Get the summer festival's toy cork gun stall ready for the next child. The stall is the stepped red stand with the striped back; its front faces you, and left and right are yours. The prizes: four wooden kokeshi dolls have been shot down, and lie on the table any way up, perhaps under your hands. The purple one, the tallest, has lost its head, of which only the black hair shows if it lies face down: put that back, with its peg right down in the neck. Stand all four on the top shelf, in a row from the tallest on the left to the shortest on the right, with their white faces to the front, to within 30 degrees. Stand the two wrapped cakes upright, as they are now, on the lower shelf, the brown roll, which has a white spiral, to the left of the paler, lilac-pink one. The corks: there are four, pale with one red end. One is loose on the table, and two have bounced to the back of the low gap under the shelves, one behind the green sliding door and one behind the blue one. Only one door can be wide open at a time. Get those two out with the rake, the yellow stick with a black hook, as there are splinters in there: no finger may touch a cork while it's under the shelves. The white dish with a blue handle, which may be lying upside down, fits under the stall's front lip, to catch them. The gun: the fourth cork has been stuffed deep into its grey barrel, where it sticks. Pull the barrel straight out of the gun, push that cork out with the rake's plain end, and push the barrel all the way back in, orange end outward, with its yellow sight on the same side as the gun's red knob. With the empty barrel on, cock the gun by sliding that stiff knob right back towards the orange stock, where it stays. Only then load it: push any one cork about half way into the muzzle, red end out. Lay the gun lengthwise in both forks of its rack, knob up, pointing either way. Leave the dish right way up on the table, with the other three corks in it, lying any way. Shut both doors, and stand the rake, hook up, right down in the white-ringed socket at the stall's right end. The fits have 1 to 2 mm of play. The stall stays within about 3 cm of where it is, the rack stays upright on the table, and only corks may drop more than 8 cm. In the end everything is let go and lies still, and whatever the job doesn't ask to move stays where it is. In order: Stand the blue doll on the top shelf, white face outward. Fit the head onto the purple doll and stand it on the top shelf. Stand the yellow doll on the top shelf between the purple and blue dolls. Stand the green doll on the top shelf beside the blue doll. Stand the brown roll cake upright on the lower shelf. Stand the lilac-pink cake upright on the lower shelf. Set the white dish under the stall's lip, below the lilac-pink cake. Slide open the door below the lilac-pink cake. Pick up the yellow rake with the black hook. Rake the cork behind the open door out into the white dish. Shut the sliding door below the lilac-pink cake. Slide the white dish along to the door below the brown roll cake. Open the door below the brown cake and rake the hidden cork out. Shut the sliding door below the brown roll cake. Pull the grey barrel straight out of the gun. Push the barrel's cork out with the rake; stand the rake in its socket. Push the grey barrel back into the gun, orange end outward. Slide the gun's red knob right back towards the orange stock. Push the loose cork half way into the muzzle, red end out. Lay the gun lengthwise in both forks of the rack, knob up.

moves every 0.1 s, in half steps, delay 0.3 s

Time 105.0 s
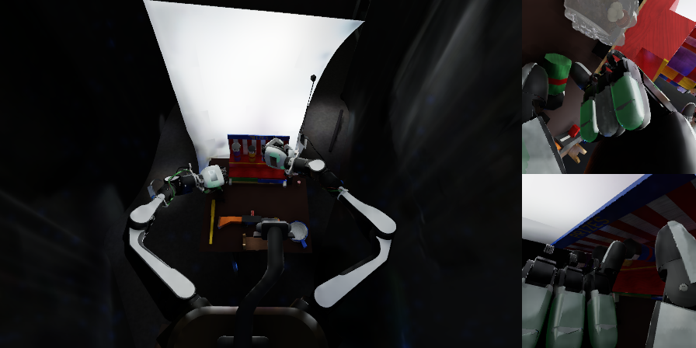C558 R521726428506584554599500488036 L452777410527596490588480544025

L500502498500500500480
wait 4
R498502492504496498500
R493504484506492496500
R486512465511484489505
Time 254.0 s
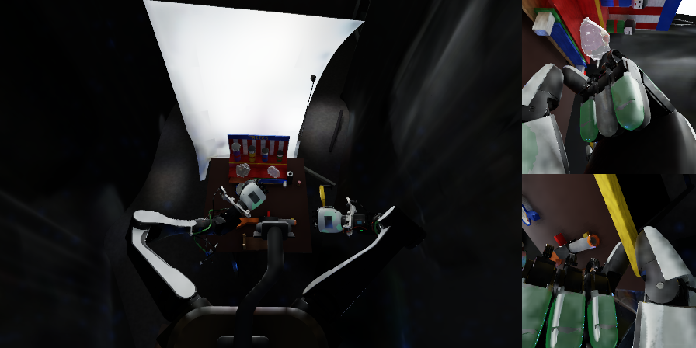C558 R569766362499599488600501492010 L494760394530584545570448549000

L515496483476486473500
L515496483476486473500
L515498483474486471500
L513500485474484471500
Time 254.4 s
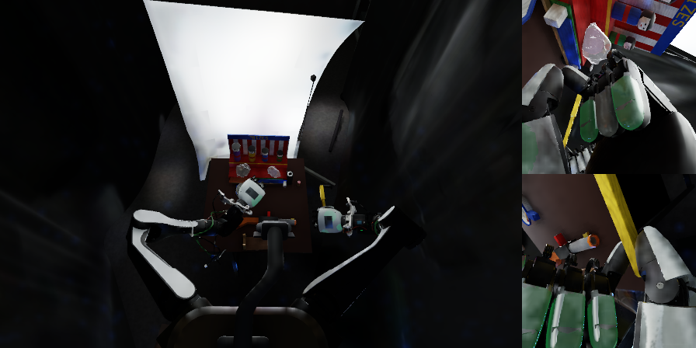C558 R569766362499599488600501492010 L495760392541584535553447566000

L513500485476484473500
L515502485476484471500
L515502485476486471500
L513504485476486473500
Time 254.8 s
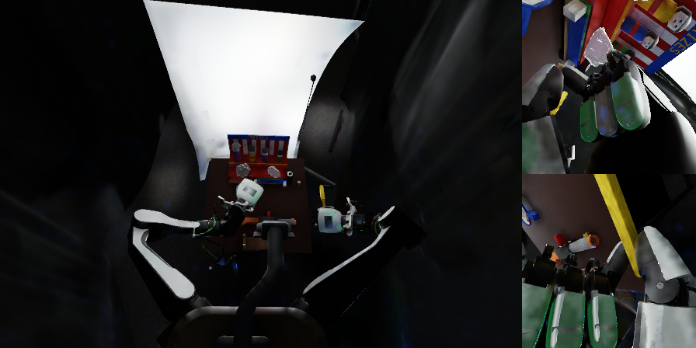C558 R569766362499599488600501492010 L497761389554581525534452581000

L513502485474484473500
L513504487476484473500
L513502487478488475500
L509502489485492483500
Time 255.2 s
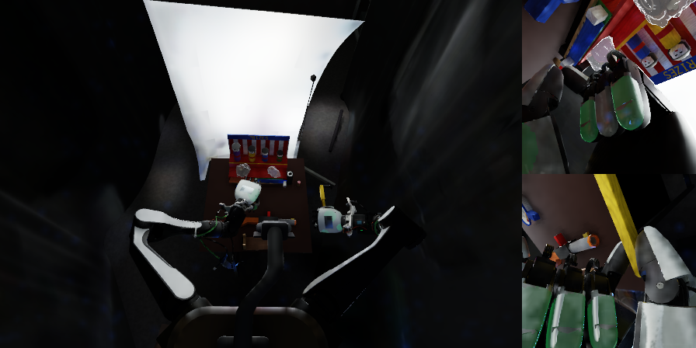C558 R569766362499599488600501492010 L499762386566573519516462591000

L508502492487492485500
L508504492483490481500
L508504492485492485500
L506500494491494490500
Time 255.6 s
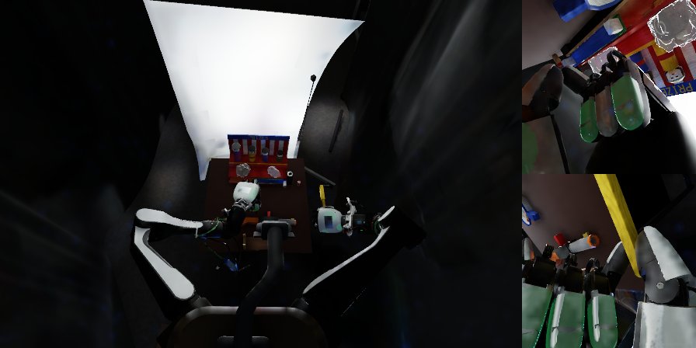C558 R569766362499599488600501492010 L500764384575565515503474597000

L508500496493494490500
L506500496496498492500
L504498498
hold
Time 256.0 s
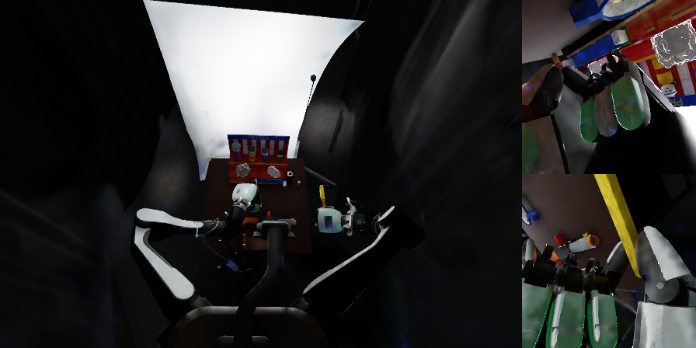C558 R569766362499599488600501492010 L501765383579560514496482598000

hold
hold
hold
R490492495496498502493 L492478500
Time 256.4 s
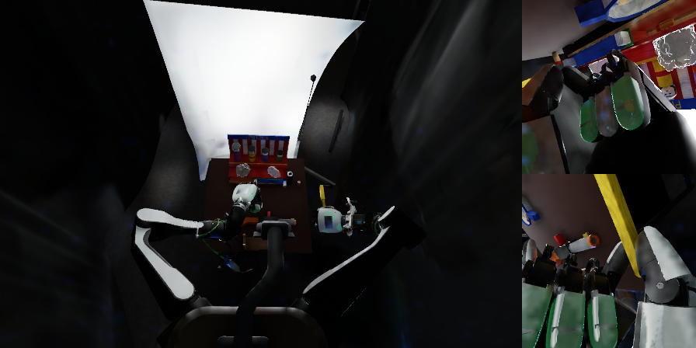C558 R569766362499599488600501492010 L502765383581557514494485599000

R479486489494498502493 L484458499
R461470482492496504493 L462452496496498498500
R449458477490494507493 L440458498494494494500
R453458483494494506493 L436468498494492494500
R451458485498496506493 L428482494492490494500
R445460481498496506493 L423488489488492493500
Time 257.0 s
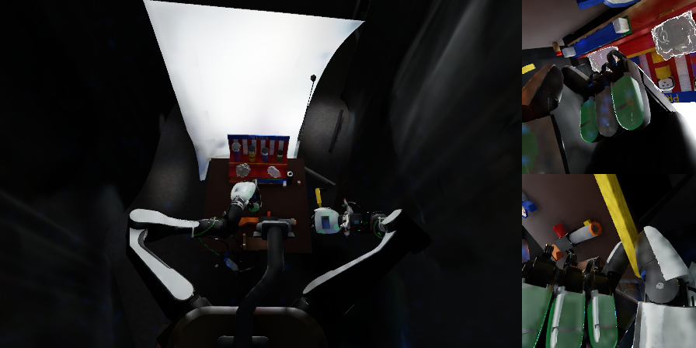C558 R563764358496598480600503494010 L500758381582556511495487599000

R439458480498494506493 L417494487486492495500
R437460482500494506493 L411496489486490495500
R435460486502494506493 L411496489488490495500
R435462486502494506493 L411498487488490495500
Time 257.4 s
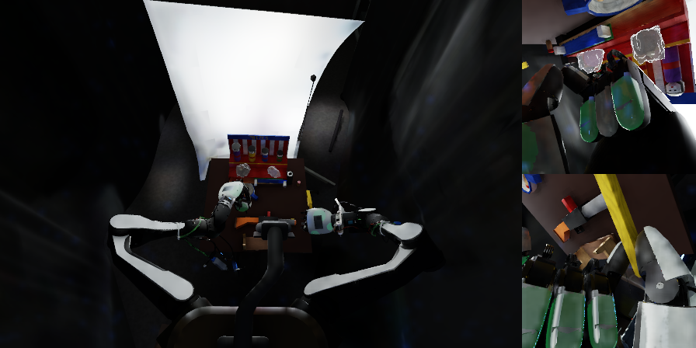C558 R555758354493597476600506497010 L491755379585552511491494599000

R431466490506494506493 L411498487488490495500
R427468490506494504493 L411496485486490495500
R427472488506492504493 L411496487488490497500
R421474493508490502493 L417496489490492497500
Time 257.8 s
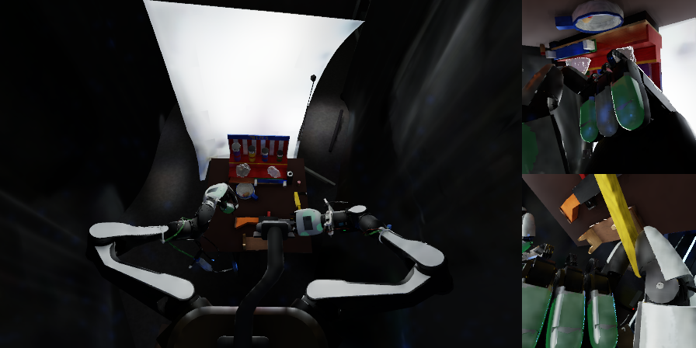C558 R541750349491596472600510501010 L475755375588546510486507599000

R419478493506492500493 L423498489490492499500
R416478495510490499493 L429500486488494499500
R414484497508490498493 L444498493492494500500
R414490499508490494493 L456500497496496502500
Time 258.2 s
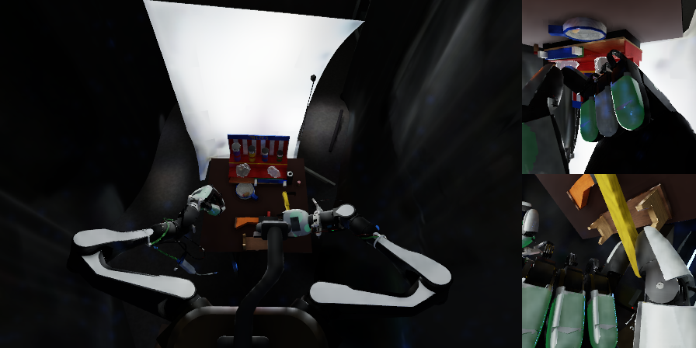C558 R529746347493596473600509504010 L463754372591541509482517597000

R412490501510488493493 L470498500
R408494504508488496493 L480502499
R408498508508490496493 L490500501
R410502507508492496493 L496500500
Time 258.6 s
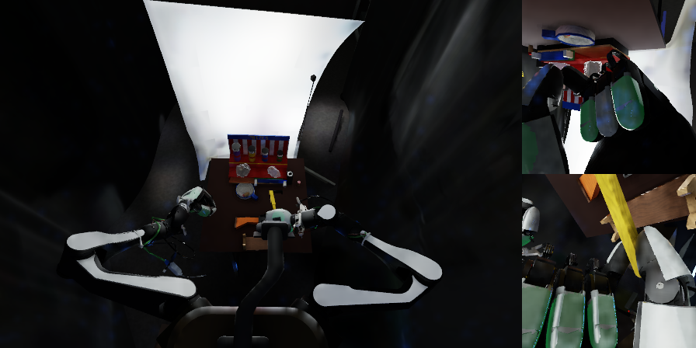C558 R515744347498597476600504507010 L455754370591540510480522595000

R410506509506494496493
R411510513504496498493
R411512517504498500493
R415518519502502502493
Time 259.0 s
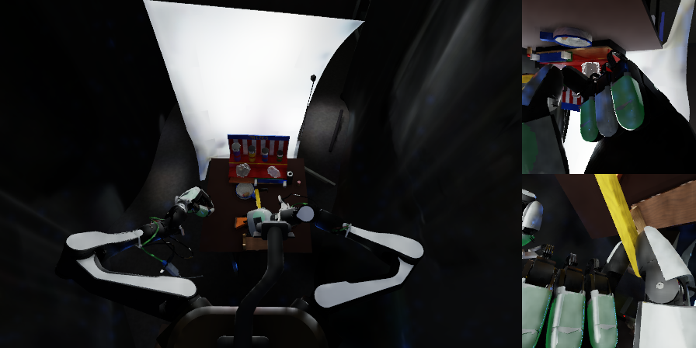C558 R501745349503597478600499509010 L453754370591540510480522595000

R415522521502504502493
R423524519500504502493
R433524522502500504493
R447524521500500504493
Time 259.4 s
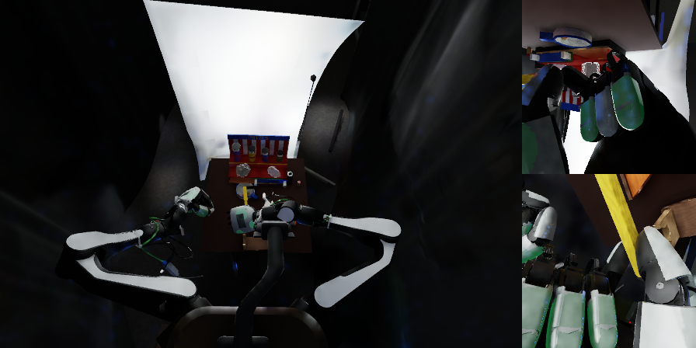C558 R487748353503597478600498505010 L453754370591541510480522595000

R461522520498504502493
R475514514
R483512513
R489514515
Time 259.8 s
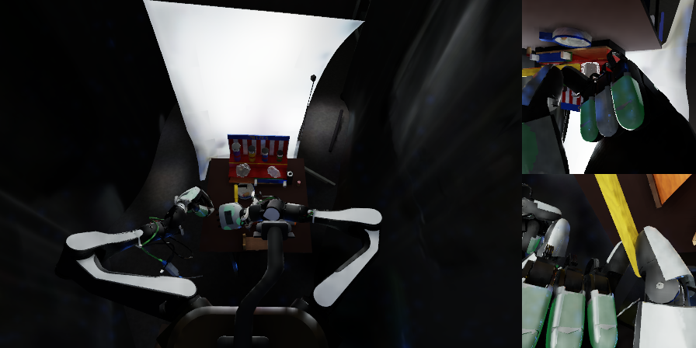C558 R477753358500597477600500502010 L453754370591541510480522595000

R493514514
R495512512
R495510510
R496508506
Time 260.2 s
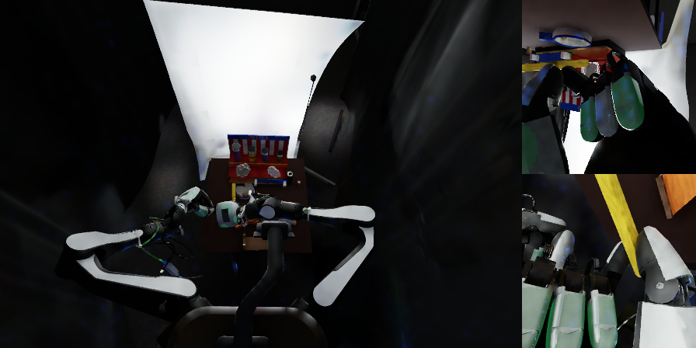C558 R474755361500598478600500502010 L453754370591541510480522595000

R496508508
R497508510
R496508508
R498504504
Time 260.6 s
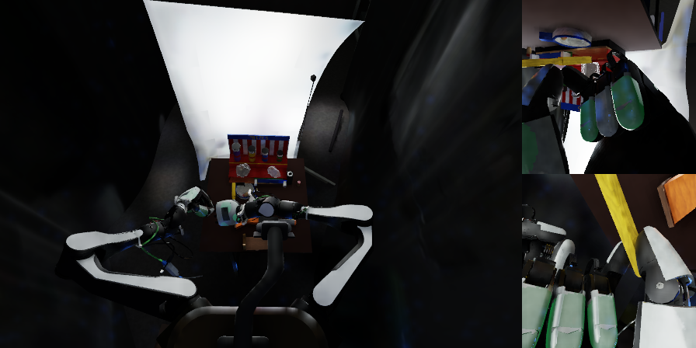C558 R474757363500598478600500501010 L453754370591541510480522595000

hold
hold
hold
R496502502
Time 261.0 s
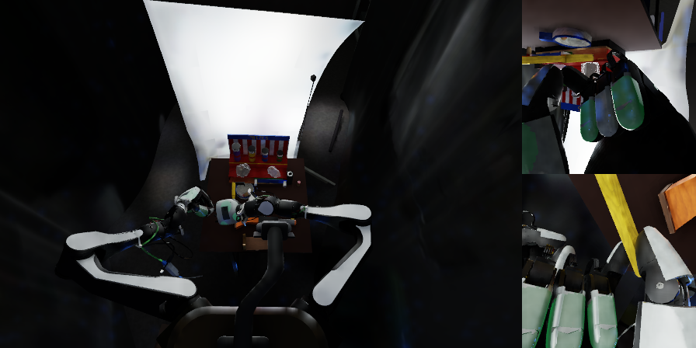C558 R473758364500597478600500501010 L453754370591541510480522595000

R496502504
R496504508
R497504512502502500493
R497504510
R497506510
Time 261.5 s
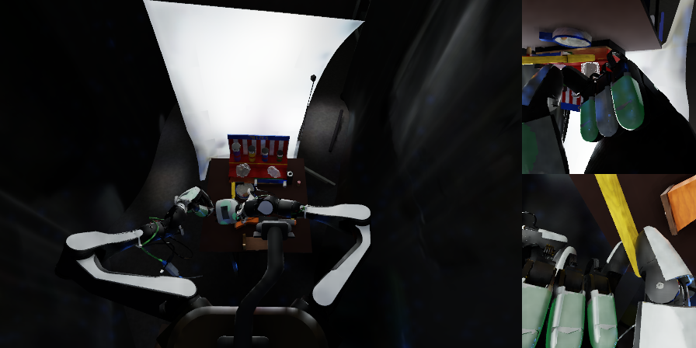C558 R473758365500598478600500501010 L453754370591541510480522595000

R499508510
R499510510
R499510510
R499510510
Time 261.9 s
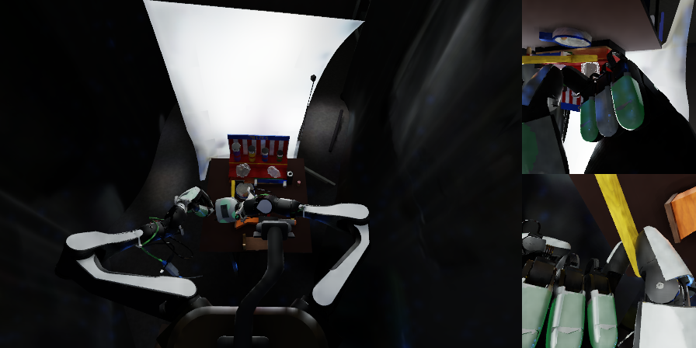C558 R473759367500598479600500501010 L453754370591541510480522595000

R500510508
R500510508
R501510510
R500510508
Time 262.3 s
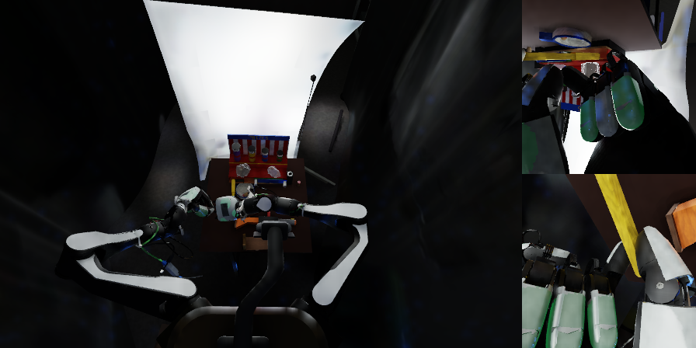C558 R472761369500598479600500501010 L453754370591541510480522595000

R501508510
R499506512
R499504512502500500493
R499504512
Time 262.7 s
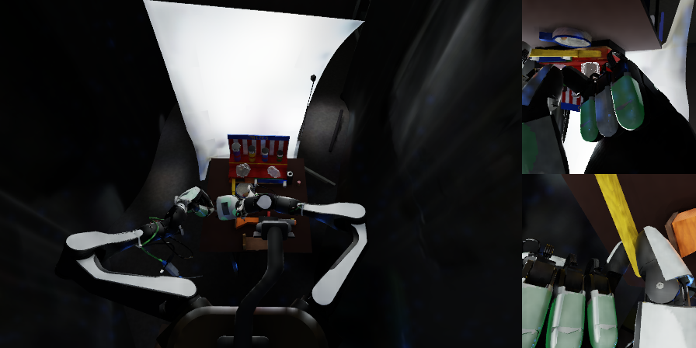C558 R473762371500598479600500501010 L453754370591541510480522595000

R499504512
R498502508
hold
hold
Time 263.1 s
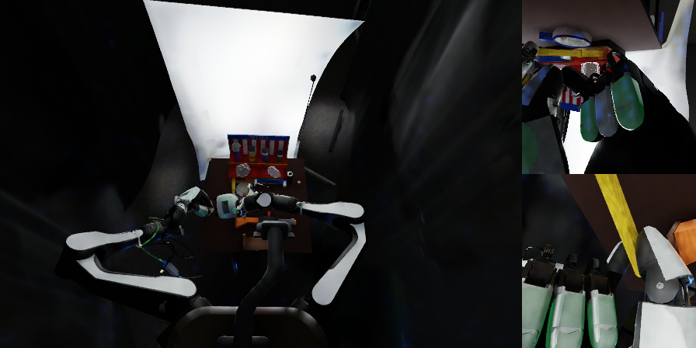C558 R473763373500598480600500501010 L453754370591541510480522595000

hold
R498504506502500500493
R499508512506500500493
R496518526510500499493
R494526536514502499493
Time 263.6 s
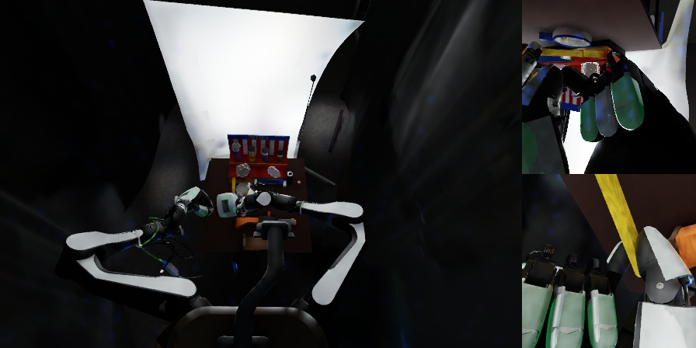C558 R472763375500598480600500501010 L453754370591541510480522595000

R495526548512504499493
R493522555508502502493
R494516558504502502493
R495512558502502500493
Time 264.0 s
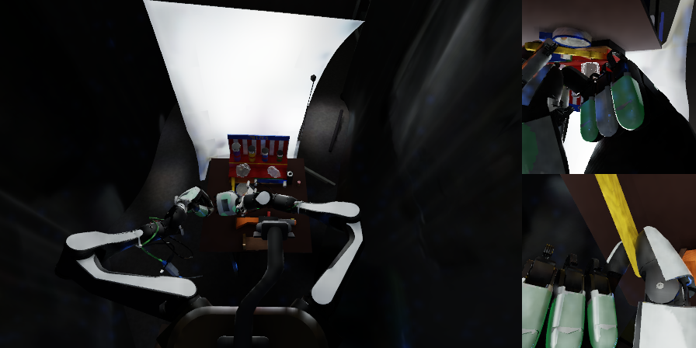C558 R472766379500599487600500501010 L453754370591541510480522595000

R497508556
R497504554
R497504554502502502493
R499504554
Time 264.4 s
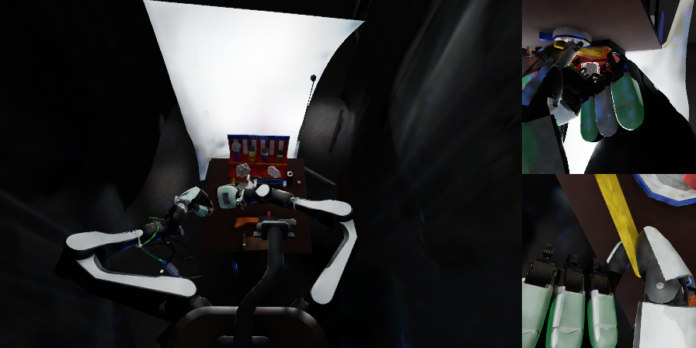C558 R472770392500600493600500500010 L453754370591541510480522595000

R518504533
R535500512500502500493
R546500499500504500493
R556500503
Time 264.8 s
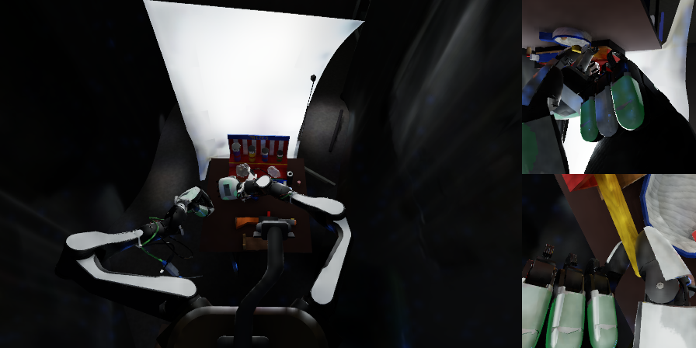C558 R472771401500600494600500500010 L453754370591541510480522595000

R549500489
R538498474498504498493
R521496455
R511496445500498500493
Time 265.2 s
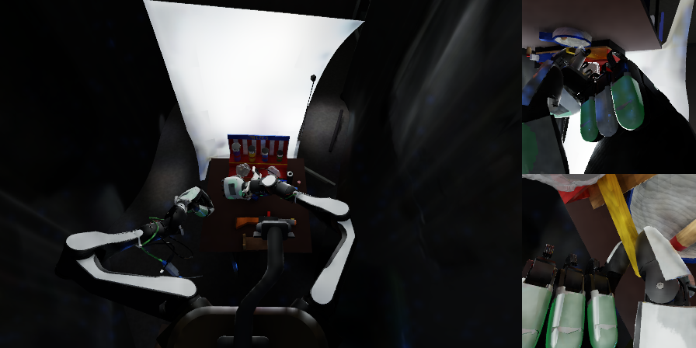C558 R478770402499600494600501499010 L453754370591541510480522595000

R502494440498498500493
R498494438496498500493
R495490442496498500493
R495488444494498498493
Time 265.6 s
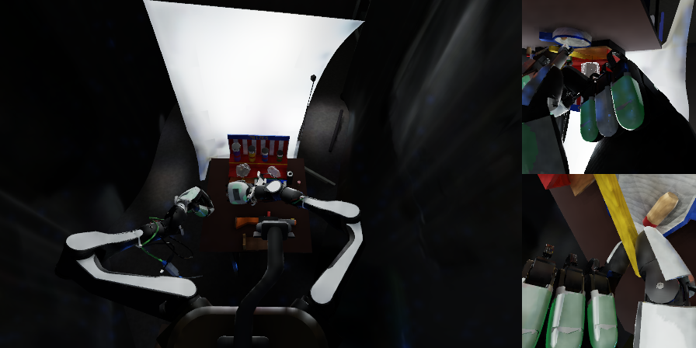C558 R482770395499600494600500498010 L453754370591541510480522595000

R493482450492498498493
R489478451490498501493
R489476455490498501493
R493480458492496500493
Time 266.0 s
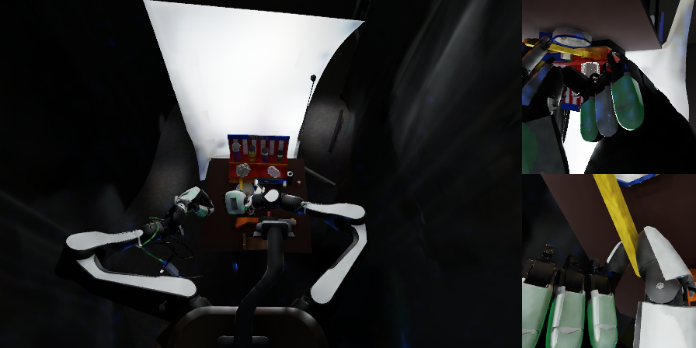C558 R480769382500599488600499499010 L453754370591541510480522595000

R496486464
R500490466
R501494480
R501492484500500500493
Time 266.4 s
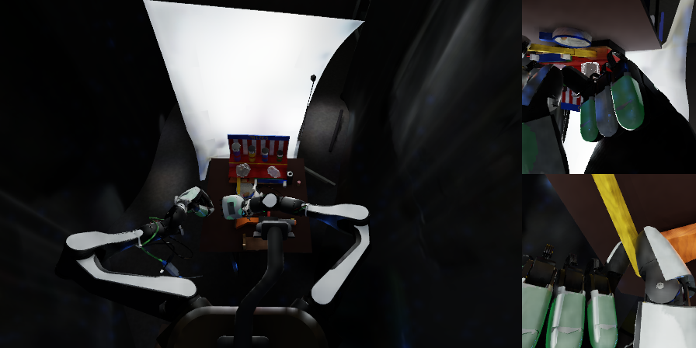C558 R478765373500598480600500500010 L453754370591541510480522595000

R503492484
R503490486
R501492486
R501488484500500500493
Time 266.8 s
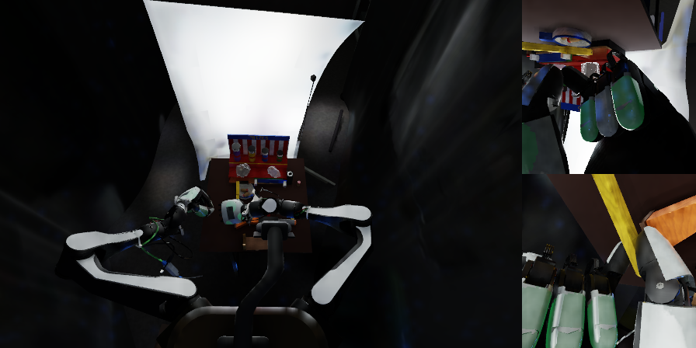C558 R477765368500598479600500501010 L453754370591541510480522595000

R501486482498500500493
R499488490
R500494498
hold
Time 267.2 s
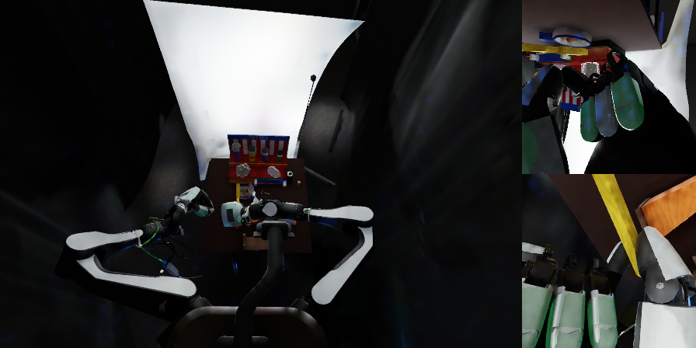C558 R478763364501597478600499500010 L453754370591541510480522595000

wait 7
R495494488500500504493 L490500501
R491490477502498506493 L478500499
R481488453505498512493 L462502500
R474484437507496516493 L450502503
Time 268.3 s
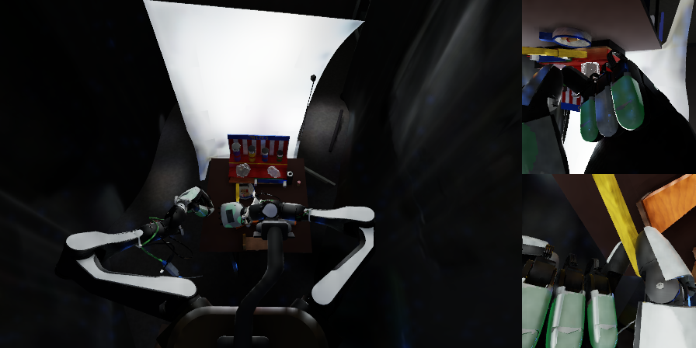C558 R477762363500598479600500501010 L453754370591540510480522595000

R478488439503498514493 L454504503
R472500440503502510493 L462504502
R464508440506504508493 L474502502
R467510450504504504493 L482500501
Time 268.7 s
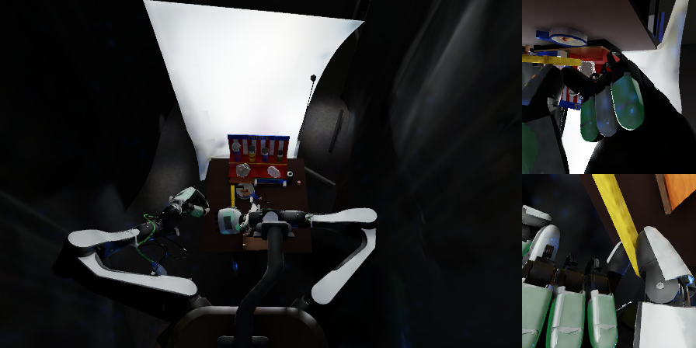C558 R473758355492598483600508503010 L447754370592539510480523595000

R459530450498506496493 L490500503
R449548459503508490493 L494500502
R458540466502508492493
R464542474500504492493
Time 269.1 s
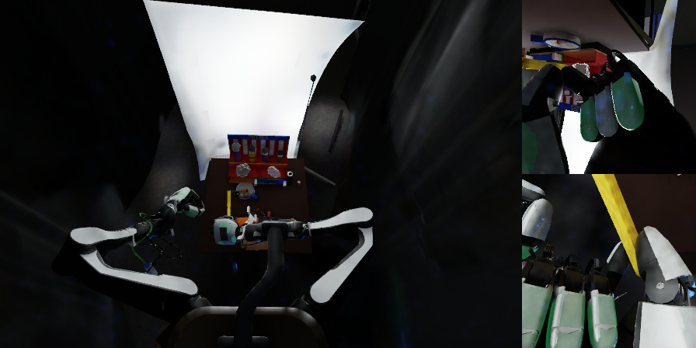C558 R469759348488599490599512500010 L443754370591541510480523595000

R471544488503502490493
R478544499503504488493
R480536495501504490493
R483530491
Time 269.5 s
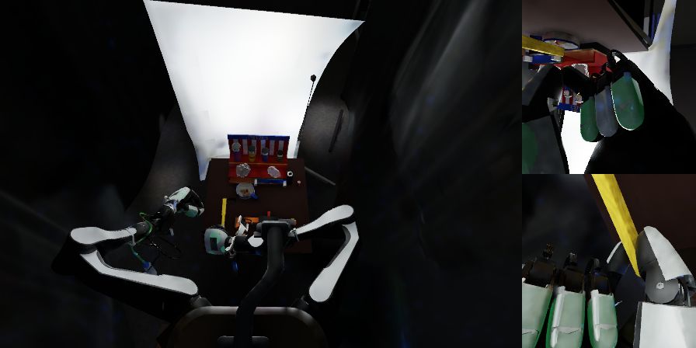C558 R462767344494600494600506496010 L443754370591541510479523595000

R489524491
R496522494
R498520498
R498518500
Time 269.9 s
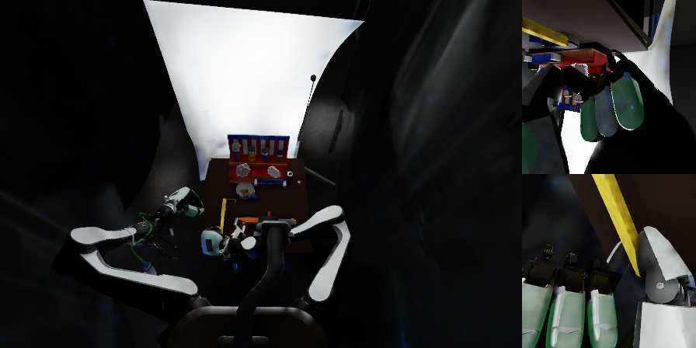C558 R460773345499600496600501493010 L443754370591541510479523595000

R498514498
R500514498
R500514496
R500510498500498500526
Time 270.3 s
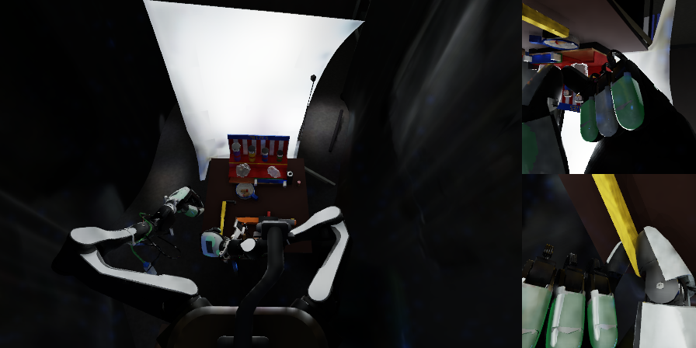C558 R460776345499600496600500493010 L443754370591541510479523595000

R498506498500500500526
R498504498500500500519
R500504498500500500512
R500504498498500500509
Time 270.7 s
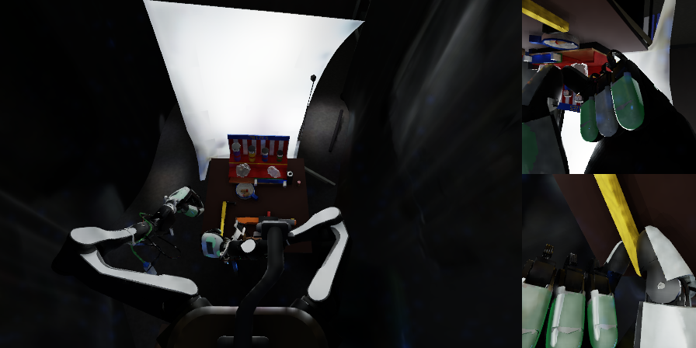C558 R460777344499600496600501493014 L443754370591541510479523595000

R500504498498500500507
R502504498498500498506
R502502498500500498505
R500502498
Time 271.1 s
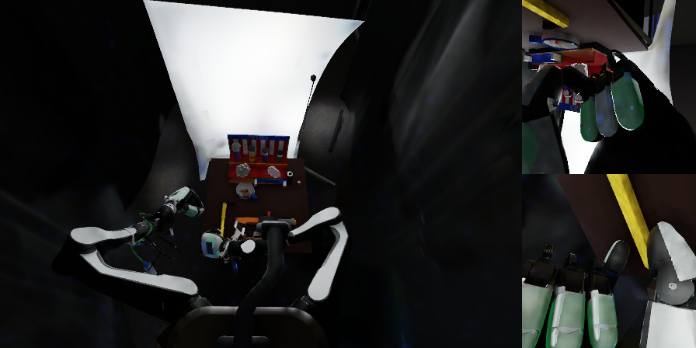C558 R459777344499600496600501493025 L443754370591541510479523595000

hold
hold
R500504498
R500504498
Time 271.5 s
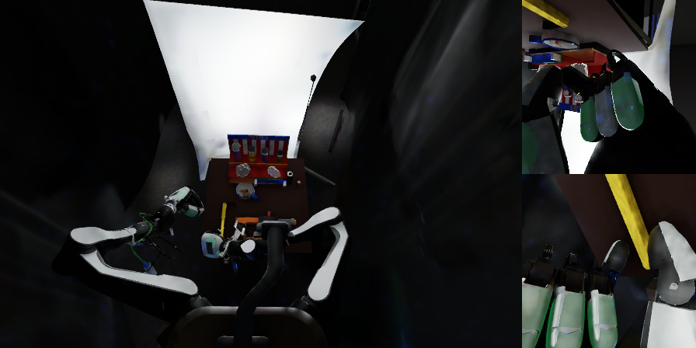C558 R459778344499600497600500494026 L443754370591541510479523595000

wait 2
R500476500 L506492498502502502500
R500452500 L512484493504506506500
R512428503496508504505 L527464488513514509500
R529416508494518508505 L541450482519520513500
R553426521494530508506 L547442483523522515500
R568440526494536508505 L551442483525524513500
R574454528494540508506 L553446487525524513500
